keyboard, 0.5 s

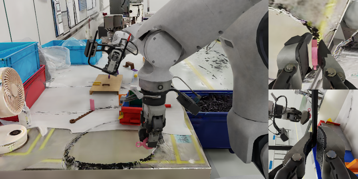R -90 261 813, -11 21 -97, -34 91 24, 6. L 44 349 502, -2 100 -2, 24 -1 -97, 7. Camera 400, 0 38 93, 100 0 0

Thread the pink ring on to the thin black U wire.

R> d18 r12 i2 e13 l17 x6 L> a38 r40 w41 k5 e13 j12 x7
